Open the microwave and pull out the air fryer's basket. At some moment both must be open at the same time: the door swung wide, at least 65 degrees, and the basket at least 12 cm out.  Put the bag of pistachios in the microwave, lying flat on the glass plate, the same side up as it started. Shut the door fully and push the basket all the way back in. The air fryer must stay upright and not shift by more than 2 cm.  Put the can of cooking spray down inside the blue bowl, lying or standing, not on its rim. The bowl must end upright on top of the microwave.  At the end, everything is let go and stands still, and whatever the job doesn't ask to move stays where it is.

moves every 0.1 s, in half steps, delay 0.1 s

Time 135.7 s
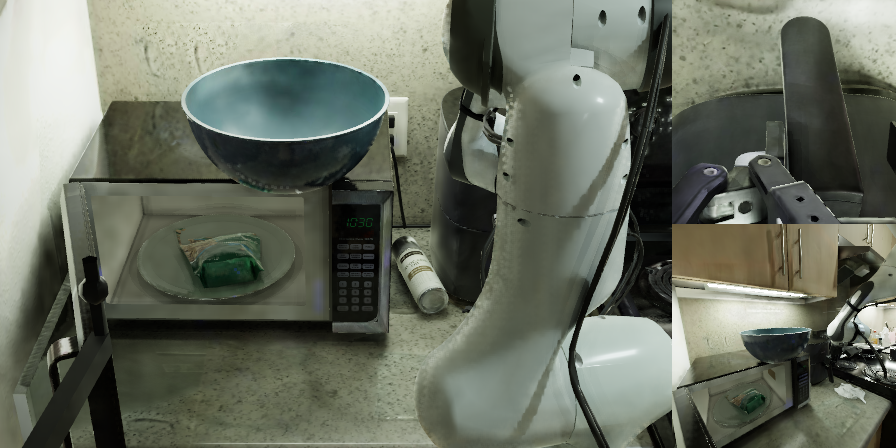C531 R574702557498595530400498497055e550571450

R515506524502500496460
R515506519502500496460
R509508518502500496460
R500510486502500496467
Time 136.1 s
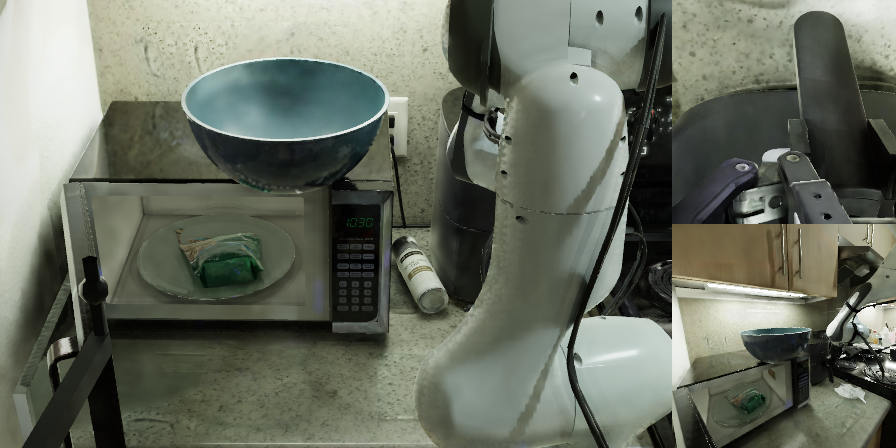C531 R576702557498595531400499498034e550571451

R501510454501500497467
R502510411501500497467
R502512370
R503512339
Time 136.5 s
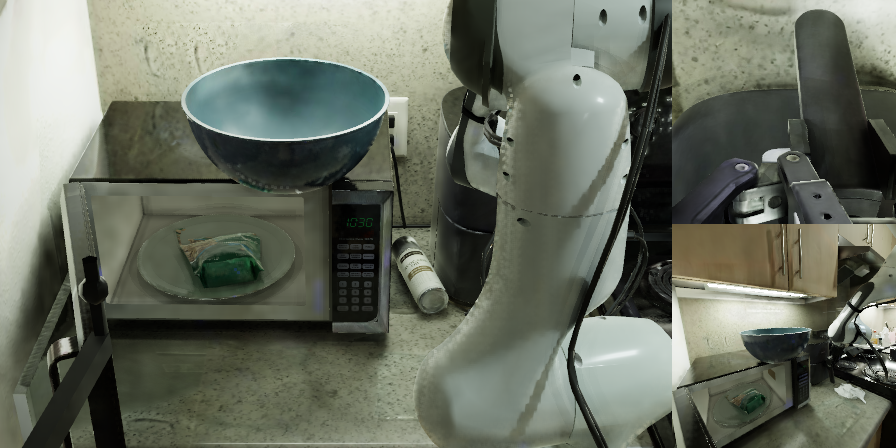C531 R576702552499595532400500498034e552569446

R503512324
R504514329
R503514339
R502514382
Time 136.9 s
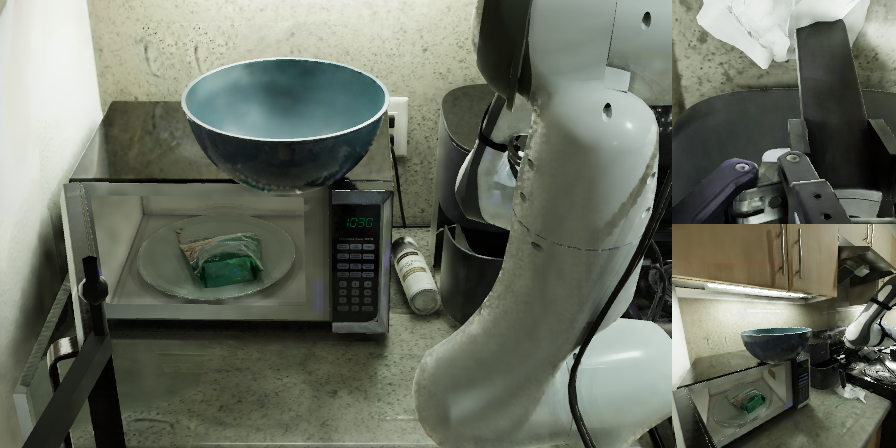C531 R577702533499595532400500498034e555566433

R500512419
R500512452
R500512471
R500512478
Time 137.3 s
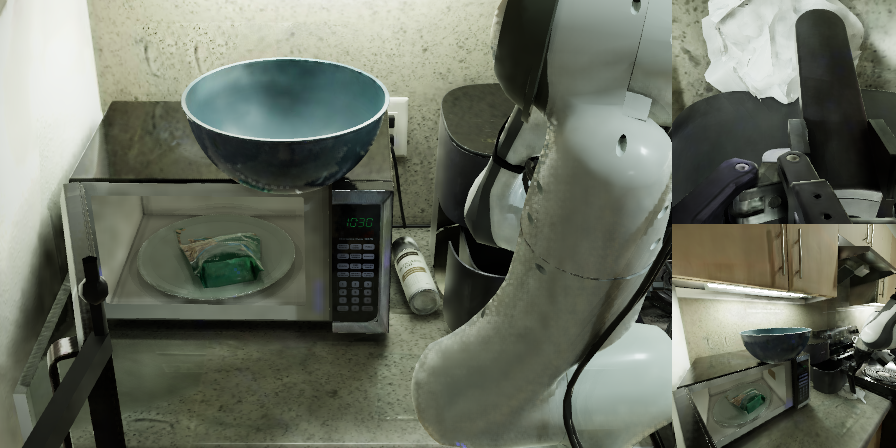C531 R577702525499595532400499497034e557566424

R499512479
R500512481
R500512481
R499512484
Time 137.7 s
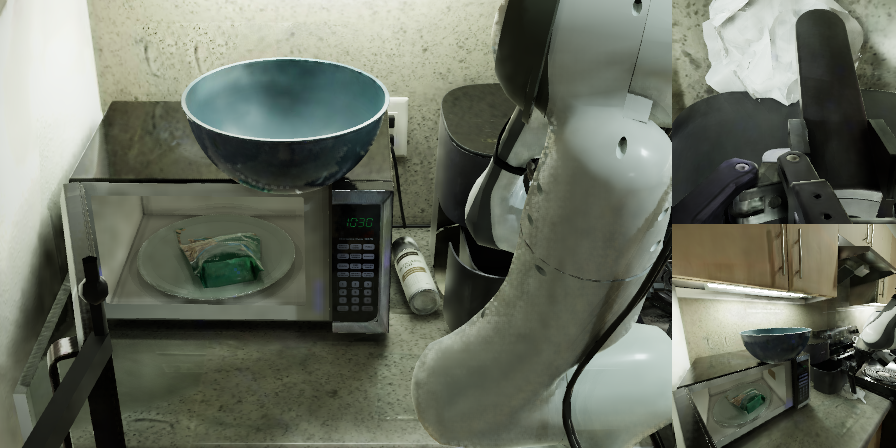C531 R577702525499595532400500497034e557566423

R500512486
R500512488
R500512488
R498510523
R499508558
R497506602
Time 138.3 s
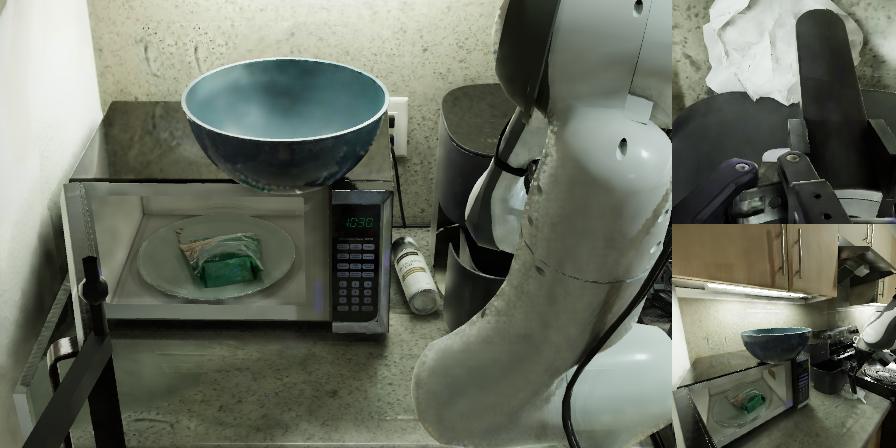C531 R577702524499595532400500497034e557566424

R497502643
R497500657
R498498659499500498490
R497496633
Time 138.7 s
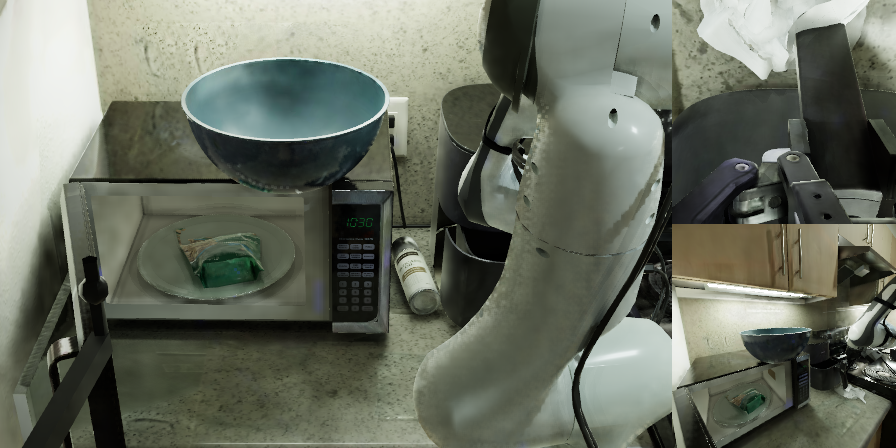C531 R577702540499595532400499498034e555567436

R498494608502500496490
R500492588
R501490578
R499488577506500498490
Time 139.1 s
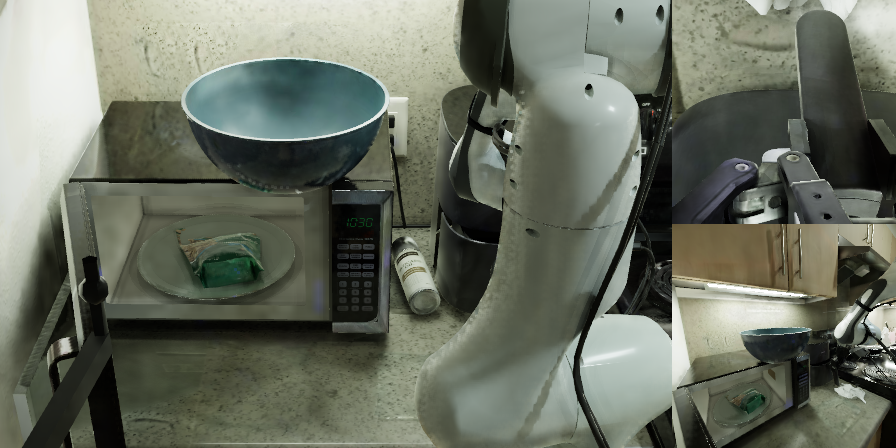C531 R576702549500595532400500498034e552569445

R501484578506500498490
R499482579508500497490
R500480581508500497490
R501480571508500497490
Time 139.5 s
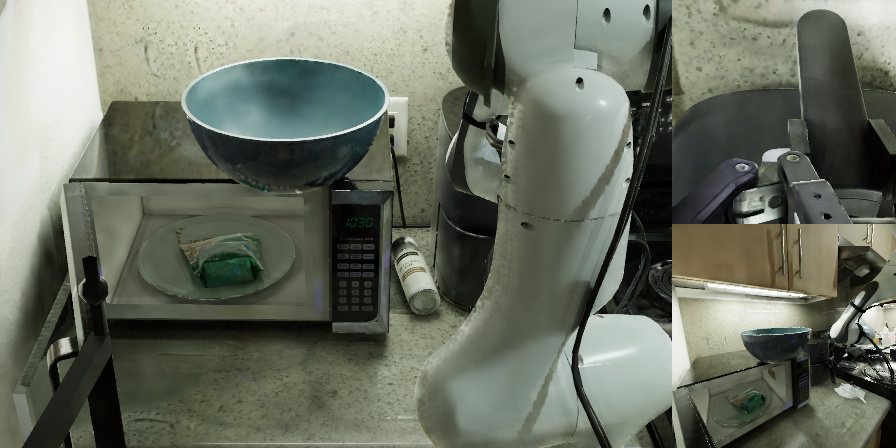C531 R576702554500595532400501498034e551570448

R501480561506500498490
R500480552506500498490
R500480548506500498490
R500480545506500498490
